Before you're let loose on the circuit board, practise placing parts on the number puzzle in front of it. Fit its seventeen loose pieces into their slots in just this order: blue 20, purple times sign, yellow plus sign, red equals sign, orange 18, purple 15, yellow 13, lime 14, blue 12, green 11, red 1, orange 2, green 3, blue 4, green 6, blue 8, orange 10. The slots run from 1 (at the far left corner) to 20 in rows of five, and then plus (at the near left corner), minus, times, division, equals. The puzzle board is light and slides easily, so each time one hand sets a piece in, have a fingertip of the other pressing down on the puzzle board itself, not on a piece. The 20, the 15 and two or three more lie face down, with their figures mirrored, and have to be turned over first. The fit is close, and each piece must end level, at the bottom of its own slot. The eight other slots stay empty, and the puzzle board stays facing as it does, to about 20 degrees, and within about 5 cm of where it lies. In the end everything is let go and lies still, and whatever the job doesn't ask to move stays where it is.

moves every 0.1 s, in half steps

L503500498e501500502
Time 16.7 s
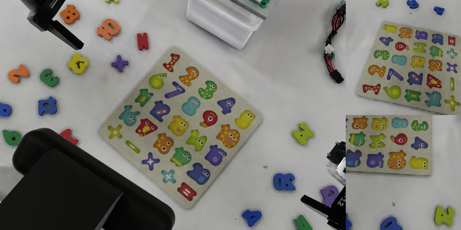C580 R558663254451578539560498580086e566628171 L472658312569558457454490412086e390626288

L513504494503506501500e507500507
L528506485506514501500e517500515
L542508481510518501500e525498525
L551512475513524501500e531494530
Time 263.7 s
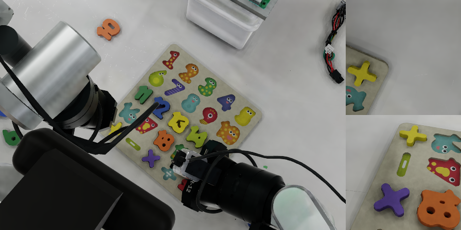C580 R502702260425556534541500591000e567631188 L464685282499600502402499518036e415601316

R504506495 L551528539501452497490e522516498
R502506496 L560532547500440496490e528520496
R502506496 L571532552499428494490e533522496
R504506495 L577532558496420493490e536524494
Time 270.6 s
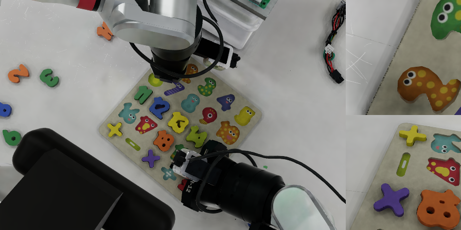C580 R502702260425556534541500591000e567631188 L500703312500600500477500403042e441613309

R502506496 L480454498497514495511
R502506496 L462438496491530489511
R504506495 L450434499491534489507
R504506495 L450436496491532489500
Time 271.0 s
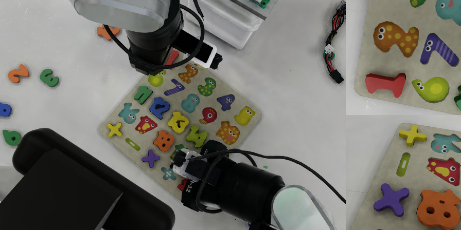C580 R502702260425556534541500591000e567631188 L493691310505600494457497410052e430606314

R502506496 L473462498493518493500
R502506496 L491488501
R504506495
R504506495
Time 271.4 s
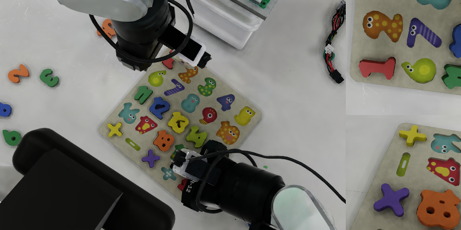C580 R502702260425556534541500591000e567631188 L491688310507599492452496412052e425604316

R502506496
R502506496
R504506495
R504506495
R502506496
R502506496 L497502499e494502499
R504506495 L486506497499500498500e483508496
R504506495 L471512492496502498500e465516493
R502506496 L455520493496504498500e449522487
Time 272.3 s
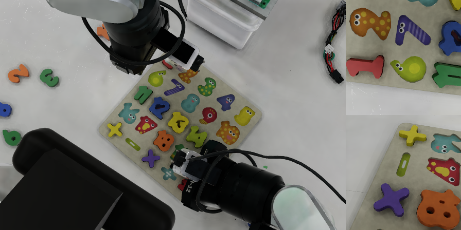C580 R502702260425556534541500591000e567631188 L487689309509599489452494413052e420606314

R502506496 L443524491497502495500e434526482
R504506495 L428524491497502495500e420524475
R504506495 L416524491498504497500e413520467
R502506496 L406520493502504499500e410514462
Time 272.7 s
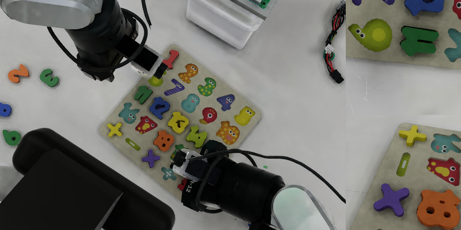C580 R502702260425556534541500591000e567631188 L473693306512598486449494414052e405610309

R502506496 L398516496504504500500e406506455
R504506495 L392512497506508501500e406496452
R504506495 L387506497508510505500e411484452
R502506496 L388500499511510507500e418474452
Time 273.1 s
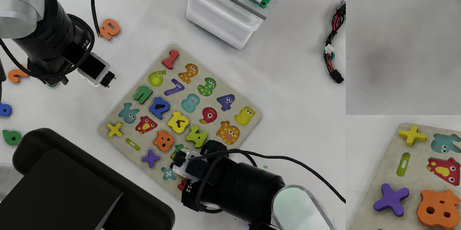C580 R502702260425556534541500591000e567631188 L452694305510599490444497418052e387609300

R502506496 L393494499513512509500e426468454
R504506495 L399490497511514510500e436464458
R504506495 L411488497511516510500e446462463
R502506496 L424486496511516510500e458462470
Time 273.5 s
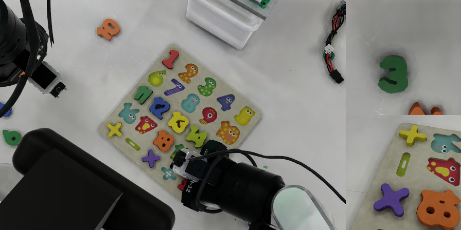C580 R502702260425556534541500591000e567631188 L433692305504600497435500424052e375602292

R502506496 L440486495508514509500e469468477
R504506495 L457490499504510507500e479476485
R504506495 L475494502503506505500e487484491
R502506496 L488498503e495492496
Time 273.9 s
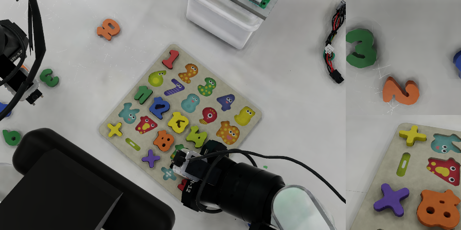C580 R502702260425556534541500591000e567631188 L426690304500600499431499428052e371597289

R502506496 L495498503
R504506495 L498500504
R504506495 L500500504
R502506496 L500500504
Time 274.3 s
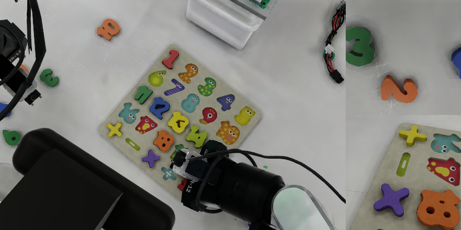C580 R502702260425556534541500591000e567631188 L425690304500600499431499428052e371597289

R502506496 L500500504
R504506495
R504506495
R502506496
R502506496
R504506495 L498530504502498499500e501524490
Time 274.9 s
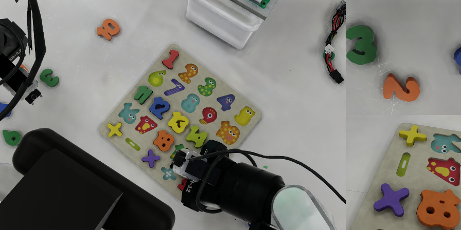C580 R502702260425556534541500591000e567631188 L425691305500600500431500428052e371599289

R504506495 L498586504e512572474
R502506496 L500600493e519586469
R502506496 L505554490e513548483
R504506495 L503512498
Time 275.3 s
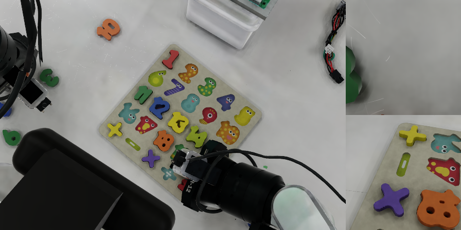C580 R502702260425556534541500591000e567631188 L425705304500600500431500428052e373610285

R504506495
R502506496
R502506496
R504506495
R504506495
R502506496
R502506496
R504506495 L499500503498500501474
R504506495 L500500500498500501474
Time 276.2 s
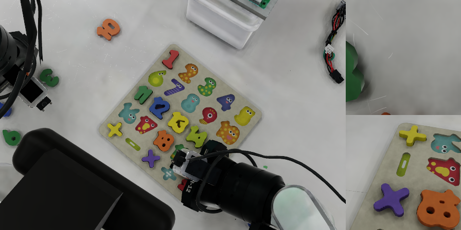C580 R502702260425556534541500591000e567631188 L425705305500600500431500428040e373610285

R502506496 L501500497500498500485
R502506496 L500500496499498498489
R504506495 L499502498500500500489
R504506495 L500500500498500501489
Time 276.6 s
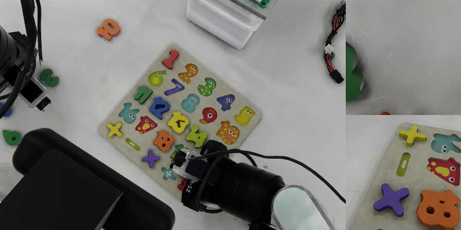C580 R502702260425556534541500591000e567631188 L425705304500600500431500427038e373609285

R502506496
R502506496
R504506495
R504506495
R502506496 L499490498
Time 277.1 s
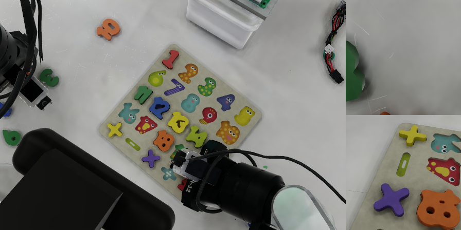C580 R502702260425556534541500591000e567631188 L425704304500600500431500427038e373609285

R502506496 L500476500
R504506495 L527446502501514497490
R504506495 L555422501499530494490
R502506496 L570410506499536491490
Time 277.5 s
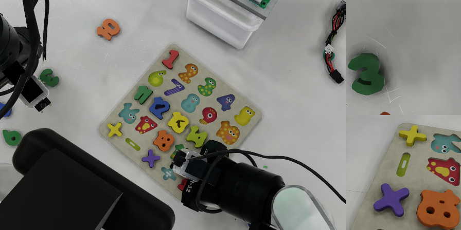C580 R502702260425556534541500591000e567631188 L432693303502600498422500437038e374604290

R502506496 L569408509499534491490
R504506495 L570410506499534491490
R504506495 L571410507500536493490e536456558
R502506496 L570410506500536493490e542452559
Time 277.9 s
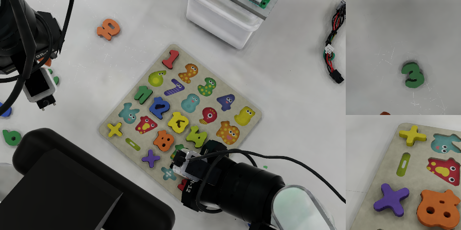C580 R502702260425556534541500591000e567631188 L446675303506600494409503458038e379598299

R502506496 L568408507500536493490
R504506495 L543446504500520496490
R504506495 L518480505502506496490
R502506496 Le499490503
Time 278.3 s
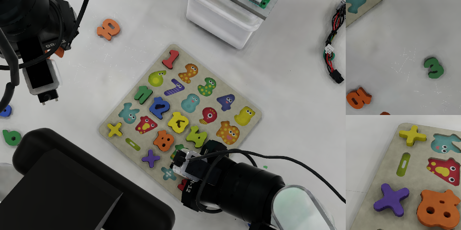C580 R502702260425556534541500591000e567631188 L453666304508599494405506470038e384595304

R502506496
R504506495
R504506495
R502506496
R502506496
R504506495 L501502502e501500502
R504506495 L506504501499504498490e504504502
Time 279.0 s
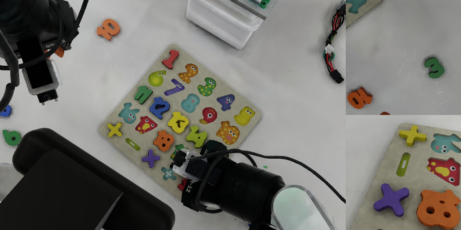C580 R502702260425556534541500591000e567631188 L453666304508599494405506471038e384594304

R502506496 L509508504499510498490e507508503
R502506496 L517510504498514497490e509512504
R504506495 L521514503499516494490e512516504
R504506495 L525516503499520494490e515518505
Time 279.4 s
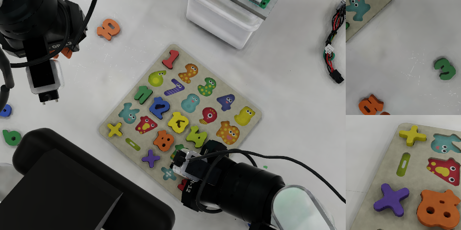C580 R502702260425556534541500591000e567631188 L456668304510599491402509481038e386596305

R502506496 L529520505500526493490e519520507
R502506496 L536522508501530490490e524522508
R504506495 L538526507502532492490e527524509
R504506495 L540528508502536492490e531526509
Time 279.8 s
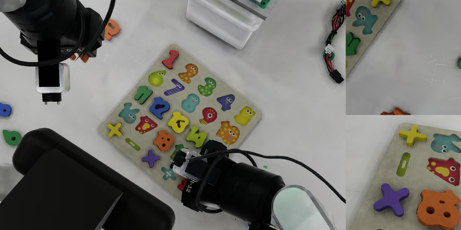C580 R502702260425556534541500591000e567631188 L463672305514598488401515504038e391601307

R502506496 L545528507503540489490e534526509
R502506496 L548530505503540489490e537526510
R504506495 L549532502505544490490e541526509
R504506495 L550532501507546489490e544524510
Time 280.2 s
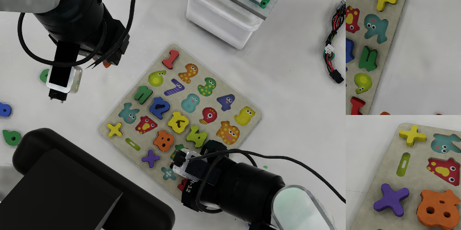C580 R502702260425556534541500591000e567631188 L473679305518597484409522535038e399606309

R502506496 L550532501508548490490e547522511
R502506496 L552534500508550490490e551520510
R504506495 L554532499508552490490e553520509
R504506495 L551532499511554491490e554516506
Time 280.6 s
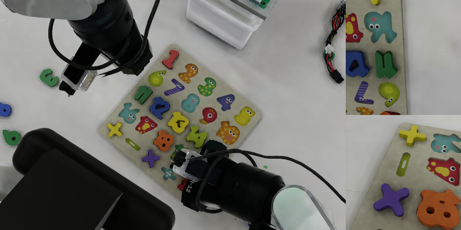C580 R502702260425556534541500591000e567631188 L483685304518597482431526568038e409610310

R502506496 L551532499514554491490e555514505
R502506496 L548532498514554491490e555512505
R504506495 L548530498512554493490e557508504
R504506495 L545528500515554493490e556506503
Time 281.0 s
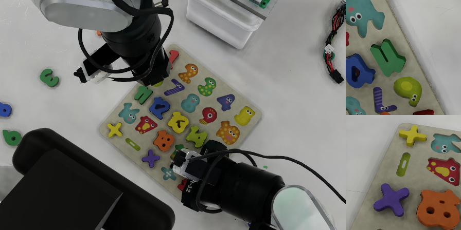C580 R502702260425556534541500591000e567631188 L493691303517597483465522591038e420613311

R502506496 L543524501516552495490e555504501
R502506496 L539524502516552495490e554502499
R504506495 L540522503516550495490e551500499
R504506495 L535520507515548498490e548500498
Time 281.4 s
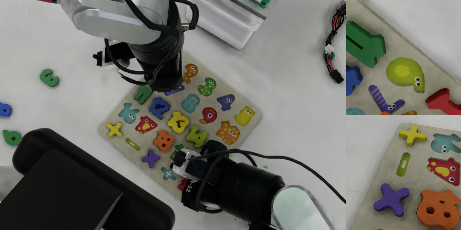C580 R502702260425556534541500591000e567631188 L501696302515598486502514599038e430613311

R502506496 L532516506515544498490e545498496
R502506496 L530514507515540498490e540496496
R504506495 L526512507513536499490e536496497
R504506495 L522510509513532499490e531496497
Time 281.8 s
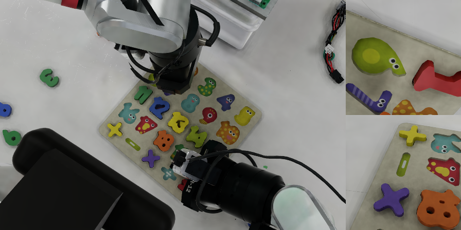C580 R502702260425556534541500591000e567631188 L506699303513599491530505595038e438613310

R502506496 L518508510512528500490e526496496
R502506496 L514506508510522501490e521498496
R504506495 L511504507507516500490e515498498
R504506495 L506504506504510500490e509498499
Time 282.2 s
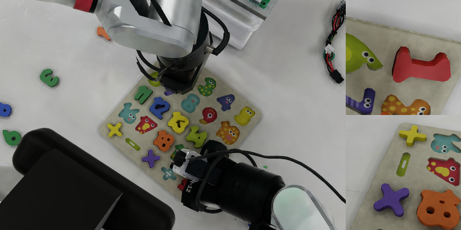C580 R502702260425556534541500591000e567631188 L509700304512599494543500590038e442612310

R502506496 L501502506e503498501
R502506496 L500502504
R504506495
R504506495
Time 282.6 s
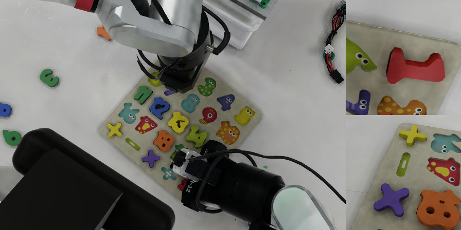C580 R502702260425556534541500591000e567631188 L509700304512599495544500590038e442612310

R502506496
R502506496
R504506495
R504506495
R502506496
R502506496 L500504500
R504506495 L500506500
R504506495 L500506500
R502506496 L498506501
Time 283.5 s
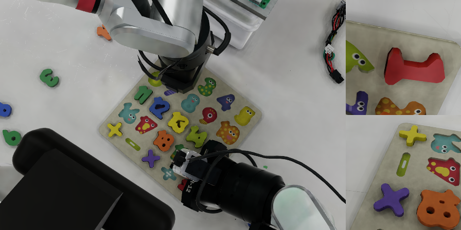C580 R502702260425556534541500591000e567631188 L509701304512599495544499590038e442612309

R502506496 L497508499
R504506495 L497508499
R504506495 L498508501
R502506496 L498508501
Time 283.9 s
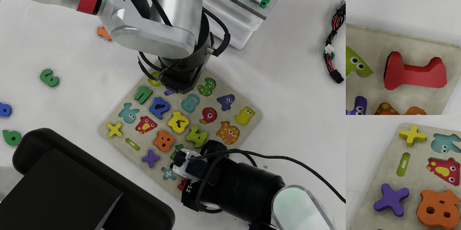C580 R502702260425556534541500591000e567631188 L509702304512599495544499590038e443613309

R502506496 L498506501
R504506495 L498506501
R504506495 L498508501
R502506496 L496506500
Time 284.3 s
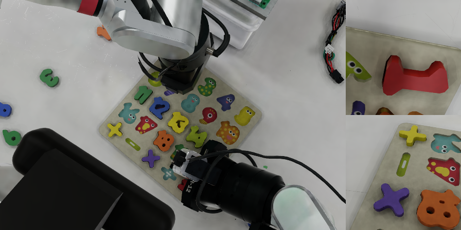C580 R502702260425556534541500591000e567631188 L509703304512599495544499590038e443613309

R502506496 L493502500
R504506495 L492502503
R504506495 L492502503
R502506496 L495502503502500503490
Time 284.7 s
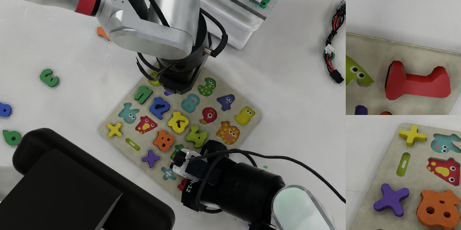C580 R502702260425556534541500591000e567631188 L508703304512599495544499590038e442613309

R502506496 L497502502503500505490
R504506495 L498502501504500507490
R504506495 L498502501504500510490
R504506495 L498502501504500510490
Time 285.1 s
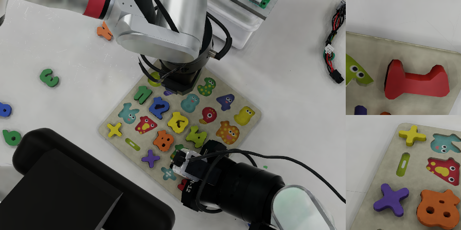C580 R502702261425556534541500591000e567631188 L508703305507600497545499589038e445613308

R504506495 L498502501503500508490
R504506495 L500502500503500508490
R504506495 L500502500503500508490
R504506495 L499500498503498508490
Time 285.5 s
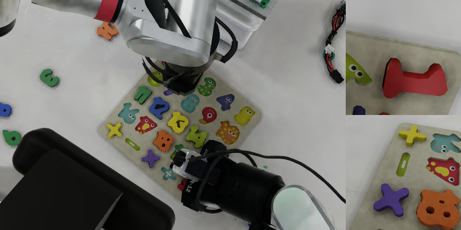C580 R502702261425556534541500591000e567631188 L509704305502600499545500589038e449613307

R504506495 L499500498503498508490
R504506495 L500502500
R504506495
R504506495 L499502498
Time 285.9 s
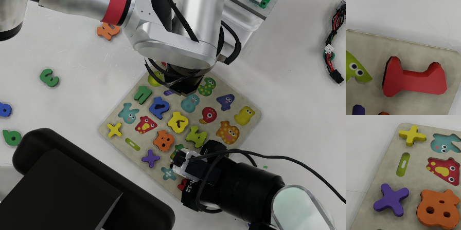C580 R502702261425556534541500591000e567631188 L509704305499600500544500590038e451613306

R504506495
R504506495
R504506495
R504506495
R504506495
R504506495
R504506495
R504506495
R504506495
R504506495 L500502500500500500514
R504506495 L500502500500500500506
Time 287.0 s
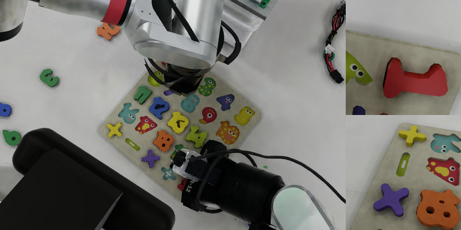C580 R502702261425556534541500591000e567631188 L509704305499600500544500590043e451613306

R504506495
R504506495
R504506495
R504506495
R504506495
R504506495
R504506495
R504506495 L500486500
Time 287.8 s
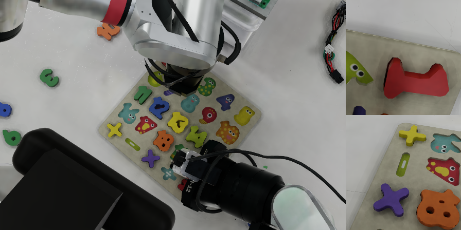C580 R502702261425556534541500591000e567631188 L508704304499600500544500590044e451613306

R504506495 L500474500
R504506495 L502444503500500500507
R504506495 L504418502500500500507
R504506495 L506442506501500497505
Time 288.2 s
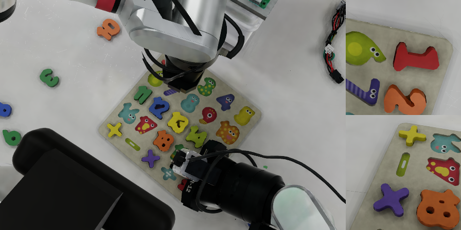C580 R502702261425556534541500591000e567631188 L508693304498600500545501589050e449608309

R504506495 L505480504
R504506495
R504506495
R504506495
R504506495
R504506495
R504506495
R504506495 L494502501500496500500e494502501
R504506495 L478506502497486499500e475506506
